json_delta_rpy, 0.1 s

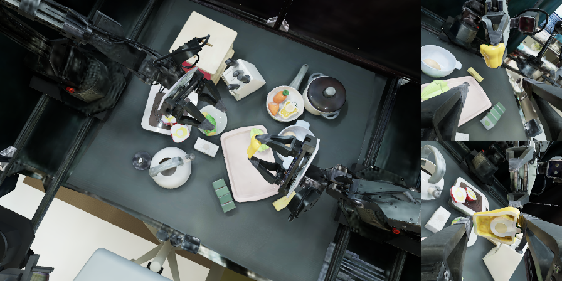R -23 -62 215, 2 99 -17, 65 11 75, 56. L 6 47 226, -18 -98 -11, -81 9 59, 66. Camera -120 8 721, 14 6 -99, 40 -92 0

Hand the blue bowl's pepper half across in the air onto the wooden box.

{"right": {"position": {"x": -0.5, "y": 2.9, "z": 1.9}, "rotation": {"roll": 0.8, "pitch": -0.9, "yaw": 0.0}, "grip": 0.80}, "left": {"position": {"x": -0.1, "y": -2.5, "z": -1.0}}}
